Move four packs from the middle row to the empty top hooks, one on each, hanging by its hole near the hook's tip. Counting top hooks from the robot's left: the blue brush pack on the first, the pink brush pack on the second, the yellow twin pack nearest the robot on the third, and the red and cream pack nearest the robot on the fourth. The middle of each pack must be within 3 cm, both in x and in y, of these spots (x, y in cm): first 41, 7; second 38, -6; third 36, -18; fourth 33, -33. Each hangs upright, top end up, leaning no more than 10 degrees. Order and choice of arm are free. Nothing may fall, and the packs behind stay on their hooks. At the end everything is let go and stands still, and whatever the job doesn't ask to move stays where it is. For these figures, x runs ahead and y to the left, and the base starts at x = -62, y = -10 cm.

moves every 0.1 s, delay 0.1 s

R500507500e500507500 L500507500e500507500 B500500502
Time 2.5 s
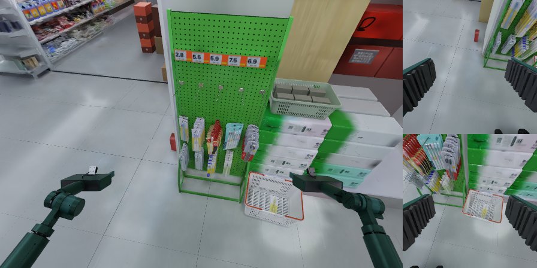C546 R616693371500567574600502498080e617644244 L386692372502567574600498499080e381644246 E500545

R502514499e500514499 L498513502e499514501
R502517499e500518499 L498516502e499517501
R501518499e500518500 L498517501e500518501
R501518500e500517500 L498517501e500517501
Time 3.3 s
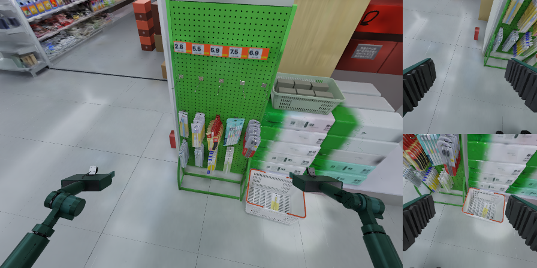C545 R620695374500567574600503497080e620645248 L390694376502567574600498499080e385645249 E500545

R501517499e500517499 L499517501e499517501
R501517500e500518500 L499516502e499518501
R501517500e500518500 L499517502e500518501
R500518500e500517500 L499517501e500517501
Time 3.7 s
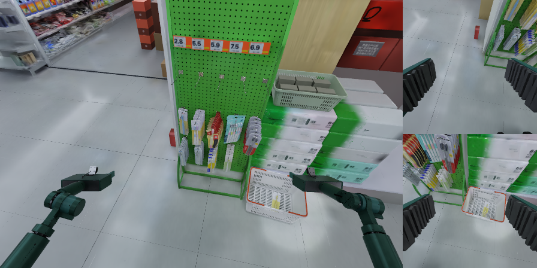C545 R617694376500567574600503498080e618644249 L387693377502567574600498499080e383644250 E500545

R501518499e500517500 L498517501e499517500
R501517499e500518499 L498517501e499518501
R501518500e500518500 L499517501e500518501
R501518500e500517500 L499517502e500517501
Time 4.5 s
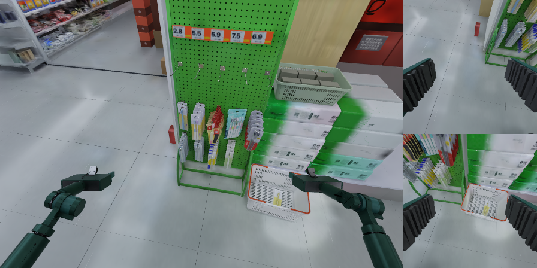C545 R621697376500567574600503498080e622647249 L390696376502567574600498500080e387647250 E500545

R501503499e501505499 L499502501e499505501
R501503500e500506500 L498502502e499506501
R501503500e500504500 L498503502e499504501
R501502500e500503500 L499502501e499503501
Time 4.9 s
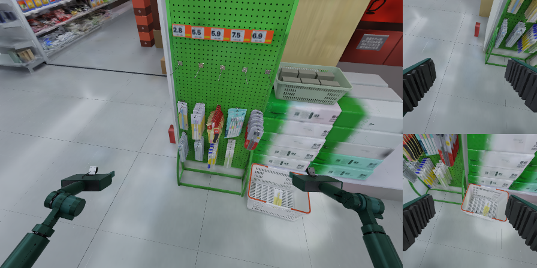C545 R620697376500567574600503498080e622647249 L391696376502567574600498500080e387646250 E500545

R501503499e500504500 L499502501e499504501
R501503499e500505500 L499502502e500505501
R501503500e501506500 L498502502e499506501
R501504500e500505500 L498502501e499505501
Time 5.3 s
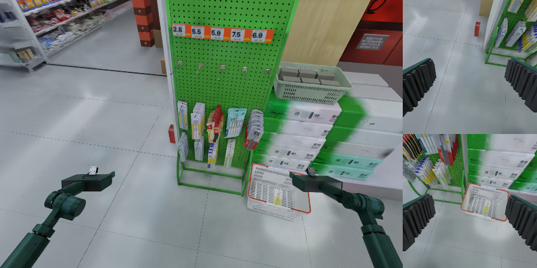C545 R617694374500567574600502498080e618644248 L387693374502567574600498500080e383643248 E500545

R500503500e500504500 L499502501e500504501
R500503500e500505500 L499502502e500505501
R501502500e501506500 L498502502e499506501
R501503499e501504499 L498503501e499504501
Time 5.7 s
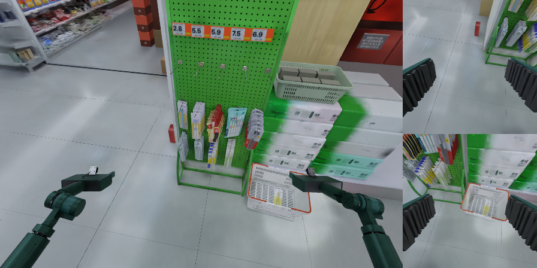C545 R617694374500567574600503498080e618644248 L387693374502567574600498500080e383643248 E500545

R501503499e500503499 L499502501e499503500
R501502500e500503500 L499501501e499503501
Re500503500 L498500501e499503501
Re500503500 L498500502e499503501
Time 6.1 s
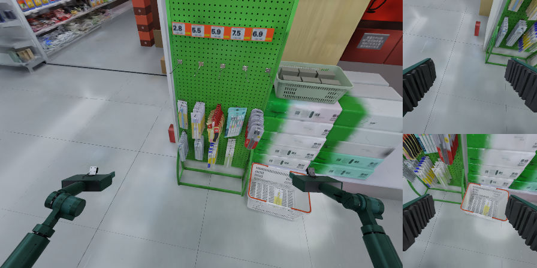C545 R617694374500567574600503498080e618644248 L387693374502567574600498500080e383643248 E500545

Re501503499 L499500502e499503501
Re501503499 Le499503501
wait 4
L498500494501499500500
L497501488502499500500
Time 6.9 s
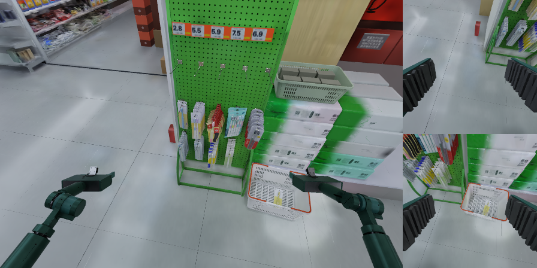C545 R617694374500567574600502498080e618644248 L386693374502567575600498500080e383643246 E500545

L495503474504497501500
L493502462507496501500
L491505448509495501500
L488505440510493502500
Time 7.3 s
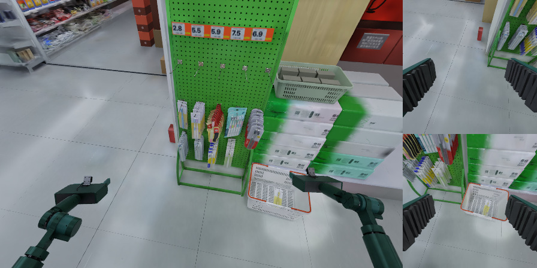C545 R617694374500567574600502498080e618644248 L384693362497559580600499504080e389642231 E500545

L488506435510493502500
L489505435510493502500e550475447
L489505435510493501500
L490504436510494502500
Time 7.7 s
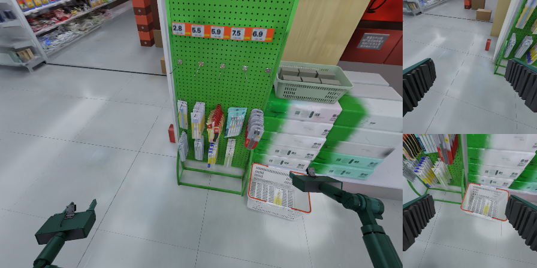C545 R617694374500567574600502498080e618644248 L377694336486545588599500515080e406634207 E500545

L490503446509494501500
L488502446510492500500e489479466
L487503454507492500500e490482475
L492504475503496499500
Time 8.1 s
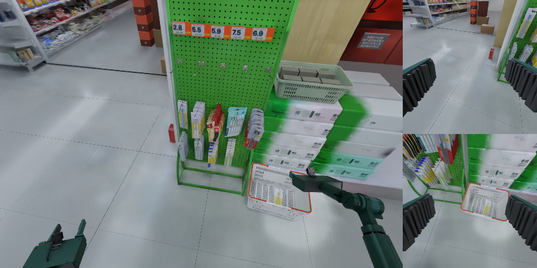C545 R619696373499567574600502499080e620646246 L377696313479533592597499522080e413628192 E500545

L499500493
L500501498
hold
hold
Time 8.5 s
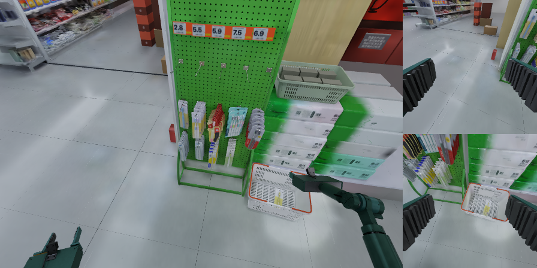C545 R619696372500567574600502498080e621646246 L376697309477531592597499524080e411626189 E500545

B505499497
B510498494
B515496493
B518495491
B518495491
B518495490
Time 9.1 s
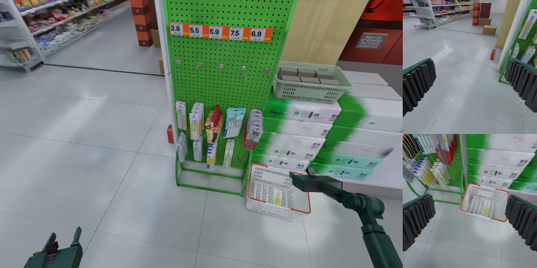C545 R621698378500567574600502498080e623648251 L378699314478531592597499524080e413628194 E500545

B518495490
B518495490
B518494490
B518494490
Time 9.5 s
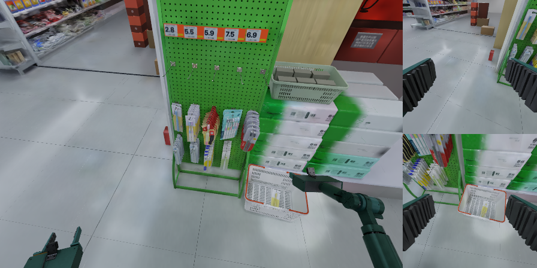C545 R618691375500567574600502498080e619641248 L375692312478531592597499523080e410622193 E500545

B519494491
B519495490
B519495490
B518495490
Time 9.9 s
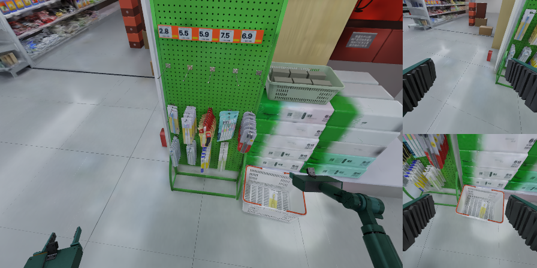C545 R617693377500567574600502498080e618643250 L373694315478531592597499523080e408623195 E500545

B518495490
B518495490
B518495491
B518495491
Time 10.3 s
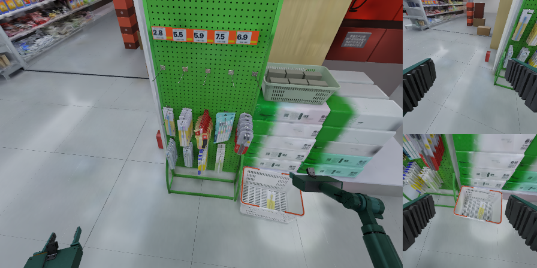C545 R619694377500567574600502497080e619644250 L375694316478531593597499523080e409624196 E500545

B518495490
B519494490
B519494490
B519494490
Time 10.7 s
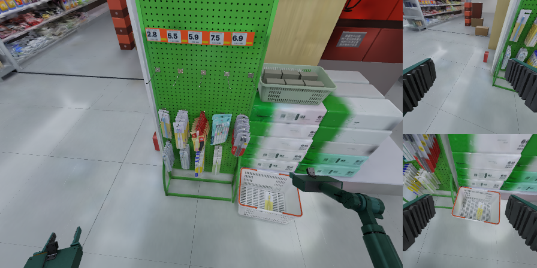C545 R618693378500567574600502498080e619643251 L374694314478531592597499524080e409624194 E500545

B519495490
B518495490
B518495490
B518495490
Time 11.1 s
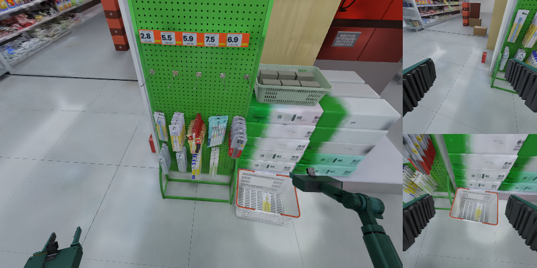C545 R619692372500567574600502498080e620642245 L375693309478531592597499524080e410622189 E500545

B518495490
B518495490
B518495490
B518495491
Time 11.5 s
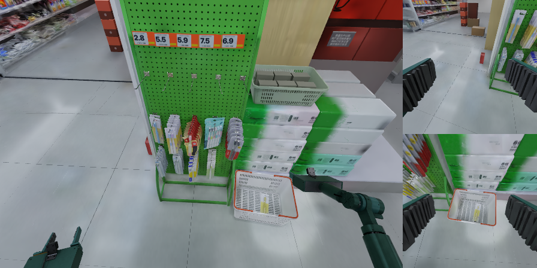C545 R616699374500567574600502498080e618649247 L373700310477531592597499524080e408629190 E500545

B519495491
B519495490
B519494490
B519494490
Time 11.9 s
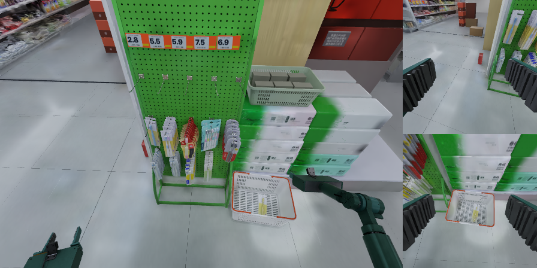C546 R617690376499567574600502499080e619640249 L374691311477531592597499524080e410620191 E500545

B518494490
B518495490
B518495490
B518495490
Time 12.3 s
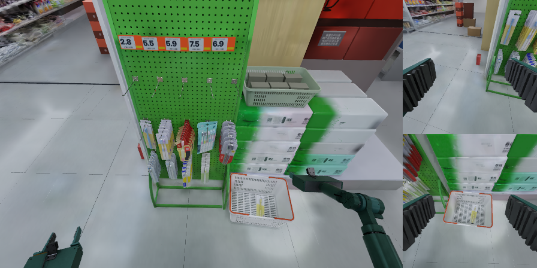C545 R616694377500567574600502498080e617644250 L372695314478531592597499524080e407625194 E500545

B519495490
B519495491
B519495491
B518495490
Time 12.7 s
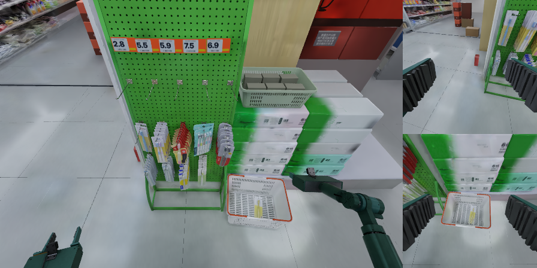C545 R618695378499567574600502499080e620645251 L375696313477531592597499524080e411625193 E500545

B518495490
B518495490
B518495490
B519495490
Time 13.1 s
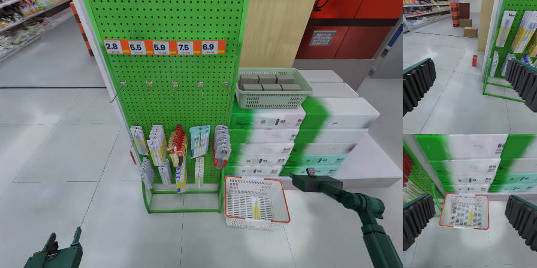C545 R617695379500567574600502498080e618645252 L373696315478531592597499524080e408626196 E500545

B519495490
B519495490
B519495490
B518495490
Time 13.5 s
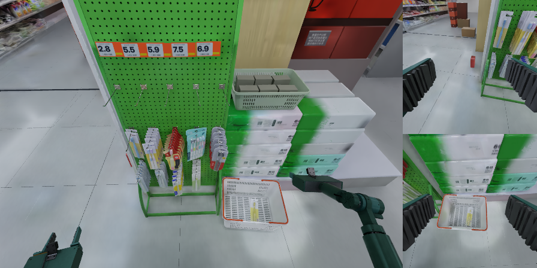C544 R619691375501567574600502496080e618641248 L374692317480531593598499522080e407621197 E500545

B518495490
B518495491
B518495491
B519495490
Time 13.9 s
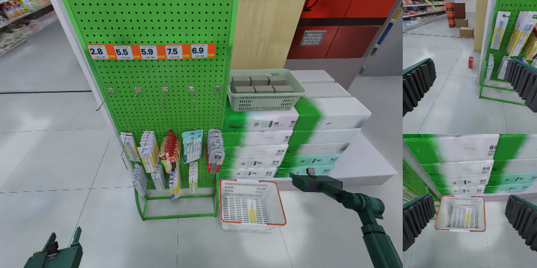C545 R615694380499567574600502499080e617644253 L372695316477531592597499524080e407625196 E500545

B519495490
B519495490
B519495490
B518494490
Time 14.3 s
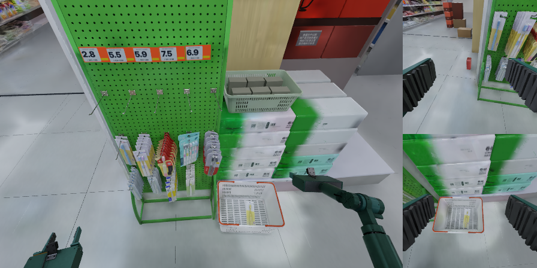C545 R618693371500567574600502497080e618643244 L374694310479531593597499523080e408623190 E500545

B518494490
B518495490
B518495490
B519495491
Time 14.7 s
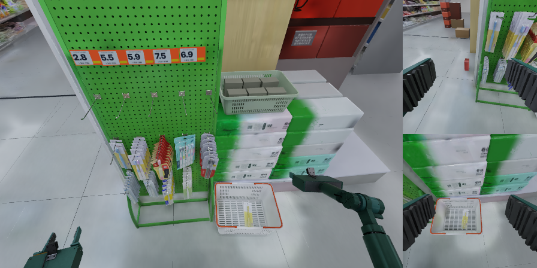C546 R619698373500567574600502497080e619648246 L375699312479531593597499523080e409628191 E500545

B519495490
B519495490
B518495490
B518495490
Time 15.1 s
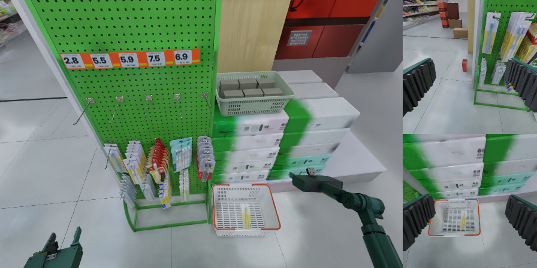C545 R616694376500567574600502498080e617644249 L372695313478531592597499524080e407624193 E500545

B518495491
B518495491
B519495490
B519495490
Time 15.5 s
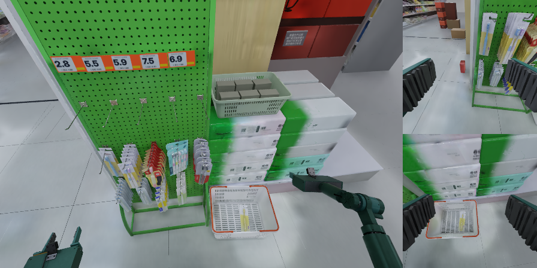C545 R618693375500567574600502498080e618643248 L374693313478531592597499523080e409623193 E500545

B519495490
B519495490
B518495490
B518495490
